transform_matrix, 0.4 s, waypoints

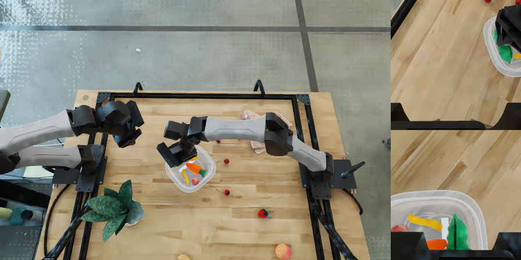R 51 70 51, -26 35 -90, 78 63 2, 27. L 90 280 140, 23 -45 -86, -89 -45 0, 45. Camera -279 6 1035, 42 2 -91, 3 -100 -1
right matrix: -0.569 0.780 -0.261 0.051 0.698 0.626 0.347 0.070 0.434 0.015 -0.901 0.051; gripper: 0.027
left matrix: 0.391 -0.891 0.230 0.090 -0.771 -0.453 -0.447 0.280 0.503 -0.003 -0.864 0.140; gripper: 0.045

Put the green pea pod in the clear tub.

right matrix: -0.559 0.787 -0.260 0.052 0.715 0.616 0.330 0.066 0.421 -0.001 -0.907 0.054; gripper: 0.000
left matrix: 0.392 -0.891 0.229 0.090 -0.771 -0.454 -0.446 0.280 0.502 -0.002 -0.865 0.140
